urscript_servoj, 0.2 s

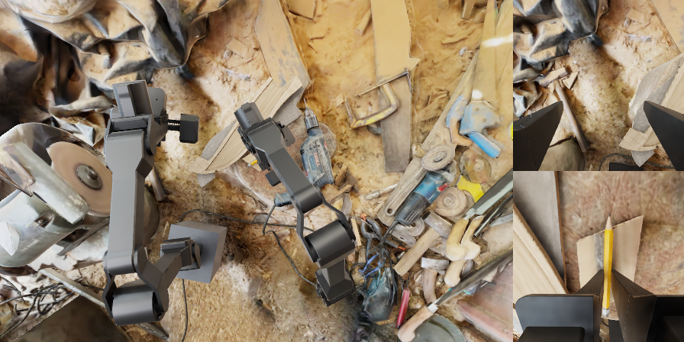R joints 38 121 84 -52 2 86, 310 43 25, 3 -2 -100, -75 -67 -1, 5. L joints 17 81 65 -46 0 13, 328 297 182, 45 14 -88, 10 -99 -10, 85. Camera 161 37 903, 12 2 -99, 18 -98 0
servoj([0.6620, 2.1164, 1.4598, -0.9013, 0.0280, 1.5054]) # right
rq_move(239) # right
servoj([0.3046, 1.4176, 1.1415, -0.8066, 0.0013, 0.2263]) # left
rq_move(3) # left

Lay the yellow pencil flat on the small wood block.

servoj([0.6623, 2.1183, 1.4629, -0.9045, 0.0294, 1.5049]) # right
rq_move(190) # right
rq_move(0) # left
